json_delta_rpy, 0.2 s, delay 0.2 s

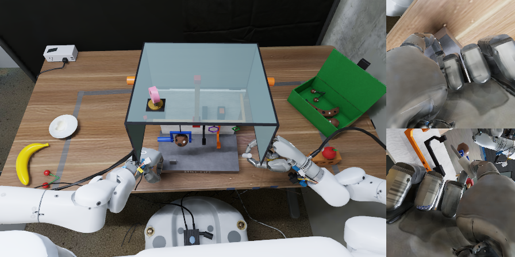R 332 -158 181, 2 94 -35, -93 -12 -36, 11, tips -57 -154 226, -56 -172 227, -28 -145 132, -7 -147 129, 13 -153 122. L 332 126 63, -14 1 -99, 99 1 -14, 0, tips -58 164 211, -61 170 214, -33 152 123, -12 153 120, 8 160 113. Camera 33 31 868, 51 -3 -86, -7 -100 0

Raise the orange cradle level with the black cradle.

{"right": {"position": {"x": 6.7, "y": -6.0, "z": 3.3}, "rotation": {"roll": 4.8, "pitch": 5.5, "yaw": -3.7}, "grip": 0.00}, "left": {"position": {"x": -0.2, "y": -10.0, "z": 2.1}, "rotation": {"roll": 2.9, "pitch": -5.8, "yaw": -4.7}}}
